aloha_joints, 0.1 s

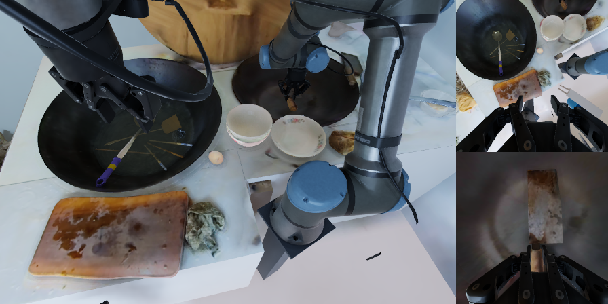R joints -116 -123 -108 -42 91 5, 451 -670 -39, -2 2 -100, -51 -86 -1, 27. L joints -127 -68 -95 -103 90 11, 191 -4 425, 6 -7 -100, -74 -67 0, 64. Camera -122 -1 716, 50 -30 -81, -52 -86 0
[-2.209, -1.192, -1.666, -1.791, 1.571, 0.196, 0.73, -2.023, -2.143, -1.890, -0.725, 1.593, 0.081, 0.31]

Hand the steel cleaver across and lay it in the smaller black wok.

[-2.209, -1.192, -1.666, -1.791, 1.571, 0.196, 0.73, -2.014, -2.178, -2.068, -0.319, 1.582, 0.098, 0.14]
